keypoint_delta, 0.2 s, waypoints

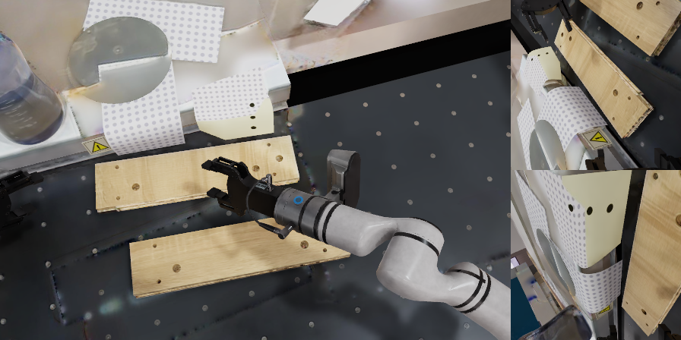R -68 662 264, -80 40 45, 9 82 -56, 49. L -350 639 230, 47 65 60, -41 76 -50, 61. Camera 781, 0 92 39, 100 0 0

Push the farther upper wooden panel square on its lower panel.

R500500500499496502501504497 L509527510499505496501499502
